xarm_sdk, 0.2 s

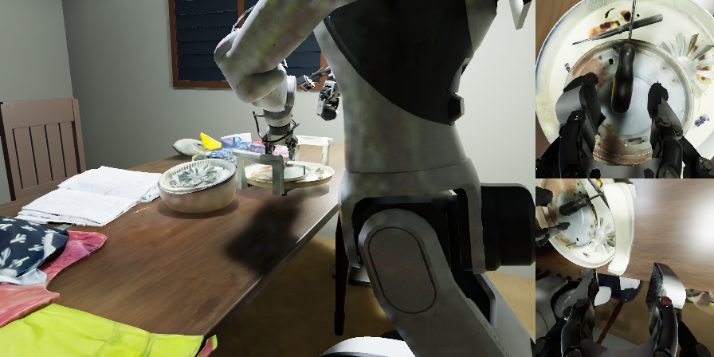R 312 -492 192, 20 36 -91, -7 -92 -38, 56. L 365 -289 85, 20 -53 -82, -92 -38 2, 49. Camera -191 800 332, 47 -85 -25, -87 -49 0
right.set_servo_cartesian([312.3, -491.6, 192.4, -157.6, -9.1, -7.8])
right.set_gripper_position(398)
left.set_servo_cartesian([365.0, -289.4, 84.6, 178.9, -34.8, -67.0])
left.set_gripper_position(350)

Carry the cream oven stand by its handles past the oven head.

right.set_servo_cartesian([312.1, -491.6, 192.2, -157.6, -9.0, -7.8])
right.set_gripper_position(393)
left.set_servo_cartesian([362.7, -271.7, 123.7, 175.7, -32.9, -58.6])
left.set_gripper_position(353)
